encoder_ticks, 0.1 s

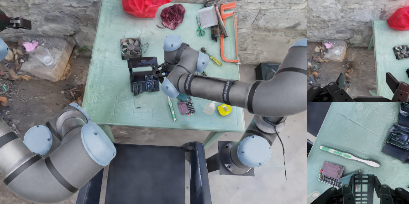R joints -34 -103 -116 -62 95 295, 339 -117 68, -17 -10 -98, 84 50 -20, 44. L joints -44 -52 -110 -85 69 41, 375 490 444, 51 1 -86, 2 -100 -1, 87. Camera -161 -26 1108, 37 1 -93, 5 -100 1
1667,882,727,1347,3129,5403,44,1550,1454,795,1084,2836,2511,87

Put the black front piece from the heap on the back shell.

1678,885,722,1352,3121,5388,33,1550,1454,795,1084,2836,2511,87
